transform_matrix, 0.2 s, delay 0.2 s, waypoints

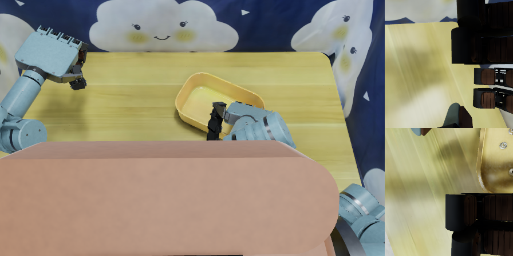R 361 -125 64, -53 29 -80, -50 66 56, 143, tips -77 -43 123, -126 -204 91, -100 -216 88, -14 -81 61, 5 -92 53. L 508 272 167, 2 16 -99, 100 9 4, 18, tips -72 83 100, -69 107 104, -47 120 105, -12 82 60, 8 91 52. Camera 8 -14 846, 44 -2 -90, -1 -100 1
right matrix: -0.690 -0.498 -0.525 0.361 -0.695 0.658 0.290 -0.125 0.201 0.565 -0.800 0.064; gripper: 0.143; thumb: -0.077 -0.043 0.123; index: -0.126 -0.204 0.091; middle: -0.100 -0.216 0.088; ring: -0.014 -0.081 0.061; little: 0.005 -0.092 0.053
left matrix: -0.093 0.995 0.023 0.508 0.983 0.088 0.161 0.272 0.159 0.037 -0.987 0.167; gripper: 0.018; thumb: -0.072 0.083 0.100; index: -0.069 0.107 0.104; middle: -0.047 0.120 0.105; ring: -0.012 0.082 0.060; little: 0.008 0.091 0.052

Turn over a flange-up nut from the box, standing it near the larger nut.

right matrix: -0.695 -0.453 -0.559 0.364 -0.684 0.655 0.320 -0.125 0.221 0.605 -0.765 0.074; gripper: 0.145; index: -0.125 -0.204 0.092; middle: -0.099 -0.214 0.089; ring: -0.014 -0.081 0.062
left matrix: -0.093 0.995 0.021 0.508 0.984 0.089 0.156 0.272 0.153 0.036 -0.988 0.168; gripper: 0.019; thumb: -0.071 0.083 0.100; middle: -0.047 0.118 0.104; ring: -0.012 0.082 0.061; little: 0.008 0.092 0.053
